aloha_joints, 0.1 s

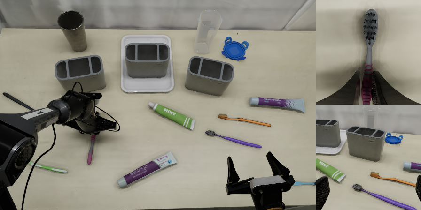R joints 7 0 0 -5 21 2, 177 -277 189, 95 13 -29, 15 -99 4, 99. L joints -24 113 -57 -1 38 -21, 301 170 22, 3 -1 -100, -4 -100 1, 11. Camera 0 -8 879, 43 -3 -90, 2 -100 5
[-0.424, 1.974, -0.995, -0.019, 0.658, -0.359, 0.11, 0.125, 0.006, 0.007, -0.085, 0.360, 0.031, 1.00]

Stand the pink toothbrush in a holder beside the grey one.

[-0.488, 1.914, -1.104, -0.012, 0.618, -0.318, 0.00, 0.125, 0.006, 0.007, -0.085, 0.360, 0.031, 1.00]
